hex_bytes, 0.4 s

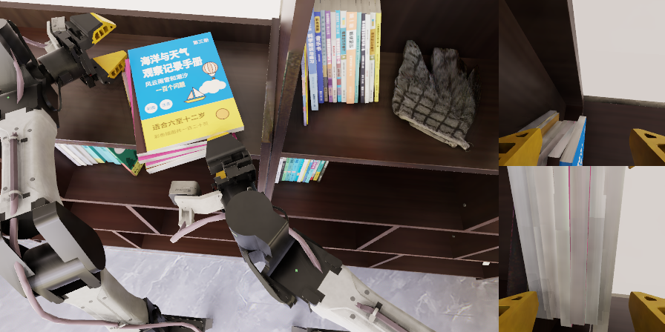R -50 469 250, -37 13 92, -6 -99 12, 61. L -260 442 474, 71 10 69, 4 -99 11, 60. Camera 904, 0 90 43, 100 0 0

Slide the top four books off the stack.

7FE80A8028008008005D88048098068008008005B8
